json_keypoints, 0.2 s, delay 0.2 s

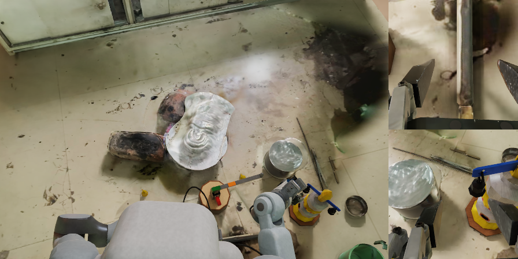R 373 -441 259, 45 -56 -70, -78 -63 0, 54. L 185 -142 74, 10 -50 -86, -98 -19 0, 70. Camera -7 -37 1476, 45 1 -89, 5 -100 2
{"right": {"points": [319.8, -374.8, 342.9, 402.3, -418.1, 258.7, 344.6, -464.8, 258.9]}, "left": {"points": [174.0, -82.4, 177.3, 141.1, -150.8, 74.0, 229.7, -133.7, 73.9]}}

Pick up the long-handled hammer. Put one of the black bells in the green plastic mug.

{"right": {"points": [313.3, -374.7, 333.3, 390.4, -426.7, 253.3, 351.0, -459.7, 253.3]}, "left": {"points": [174.5, -89.8, 165.9, 148.8, -156.8, 62.6, 223.2, -142.5, 62.5]}}
